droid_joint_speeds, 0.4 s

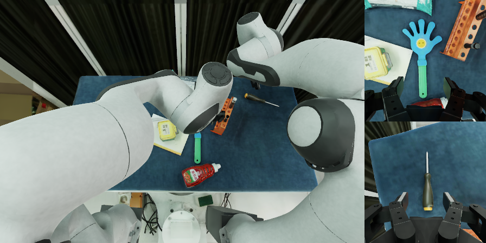R joints -14 35 20 -96 -41 113 84, 641 -316 143, -12 -44 -89, -97 25 1, 56. L joints -42 -2 3 -137 3 138 -85, 396 -57 208, 7 -1 -100, -2 -100 1, 62. Camera 118 6 872, 38 2 -93, 7 -100 0

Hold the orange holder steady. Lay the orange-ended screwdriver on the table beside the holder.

[0.01, 0.00, -0.01, 0.00, 0.00, 0.00, 0.00, 0.34, 0.00, 0.00, 0.00, 0.00, 0.00, 0.00, 0.00, 0.27]
